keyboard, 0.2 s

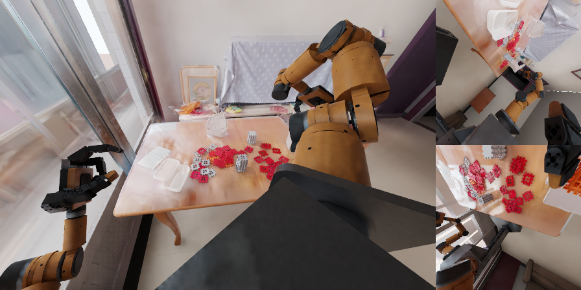R 542 455 728, -33 80 -50, -86 -4 50, 69, tips -94 -71 152, -117 -142 155, -92 -160 152, -38 -90 42, -19 -109 35. L -334 357 302, 97 -2 26, -26 -10 96, 69, tips -93 70 152, -117 143 154, -92 160 151, -37 91 42, -18 109 35. Base. Head -38 42. Camera 686, 0 66 75, 100 0 0

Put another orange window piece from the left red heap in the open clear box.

R> r12 x1 L> x1
